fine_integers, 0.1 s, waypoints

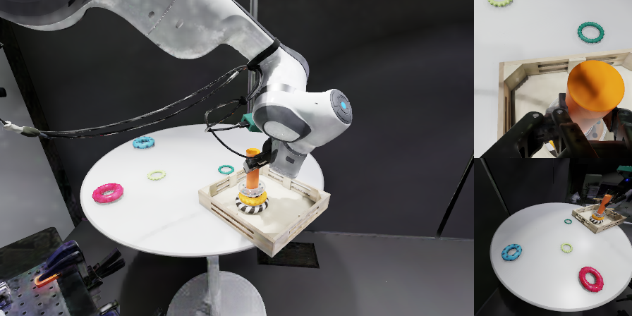R 669 -52 143, 10 70 -71, 99 -14 0, 39. Camera 179 -482 529, 62 62 -48, 72 -70 1
66934,-5246,14347,-19012,-16439,-7847,3919

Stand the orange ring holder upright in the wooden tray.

66958,-5204,14349,-19053,-16424,-7860,7931
